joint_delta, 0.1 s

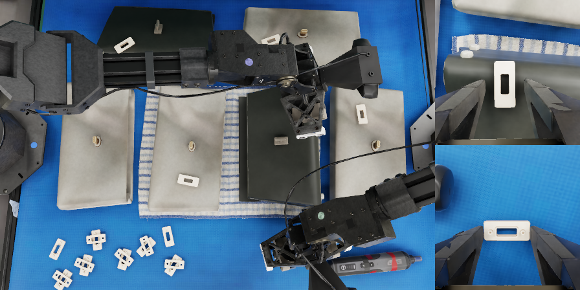R joints 25 19 23 21 48 -94, -207 -143 15, -26 -8 -96, -25 97 -2, 38. L joints 6 42 -35 0 60 0, 68 -152 103, 5 -38 -92, -99 -10 -1, 32. Camera -159 12 778, 21 1 -98, 1 -100 -1

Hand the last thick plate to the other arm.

R500486493494520506489 L500477527499487500499
